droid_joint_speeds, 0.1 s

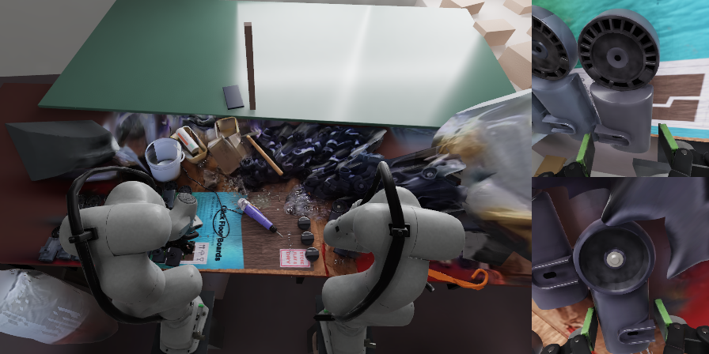R joints -8 1 0 -172 1 173 17, 304 -351 29, 0 0 -100, -41 -91 0, 68. L joints 22 -3 -14 -170 35 144 -22, 215 394 39, -33 31 -89, -8 -95 -30, 77. Camera -175 -25 1260, 55 3 -83, 4 -100 -1

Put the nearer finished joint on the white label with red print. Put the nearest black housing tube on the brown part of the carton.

[0.00, -0.03, 0.00, -0.02, 0.01, -0.03, 0.01, 0.23, 0.00, 0.00, 0.00, 0.00, 0.01, 0.01, 0.00, 0.13]
